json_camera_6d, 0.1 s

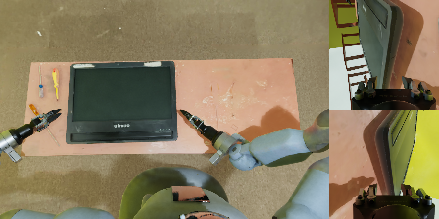R 80 16 1066, -69 -54 48, -35 -33 -88, 53. L -443 13 1067, 72 -51 47, -35 33 88, 56. Camera 1095, 0 -23 -97
{"right": {"position": [0.080, 0.016, 1.066], "rotation": [-0.634, 0.772, -0.043, -0.347, -0.334, -0.876], "gripper": 0.053}, "left": {"position": [-0.443, 0.013, 1.067], "rotation": [0.600, 0.798, -0.059, -0.347, 0.326, 0.879], "gripper": 0.056}}

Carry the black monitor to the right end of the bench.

{"right": {"position": [0.071, 0.013, 1.071], "rotation": [-0.627, 0.777, -0.053, -0.348, -0.341, -0.873], "gripper": 0.059}, "left": {"position": [-0.437, 0.008, 1.071], "rotation": [0.602, 0.796, -0.060, -0.346, 0.328, 0.879], "gripper": 0.056}}
